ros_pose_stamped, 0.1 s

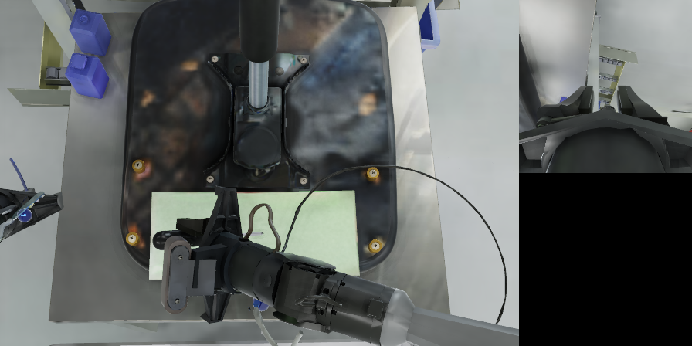R 178 96 160, 38 64 -67, -91 13 -39, 23. L 244 337 128, 48 9 -87, -18 98 0, 23. Camera 27 3 919, 30 0 -95, -2 -100 0
right_pose: {position: {x: 0.1776, y: 0.0959, z: 0.1598}, orientation: {x: -0.654, y: 0.639, z: 0.095, w: 0.394}}
right_gripper: {position: 0.0229}
left_pose: {position: {x: 0.2439, y: 0.3366, z: 0.1283}, orientation: {x: -0.087, y: 0.963, z: 0.024, w: 0.253}}
left_gripper: {position: 0.0231}

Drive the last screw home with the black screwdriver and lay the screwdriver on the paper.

right_pose: {position: {x: 0.1841, y: 0.0688, z: 0.1432}, orientation: {x: -0.712, y: 0.624, z: 0.033, w: 0.321}}
right_gripper: {position: 0.0000}
left_pose: {position: {x: 0.2436, y: 0.3369, z: 0.1283}, orientation: {x: -0.087, y: 0.963, z: 0.025, w: 0.253}}
left_gripper: {position: 0.0239}
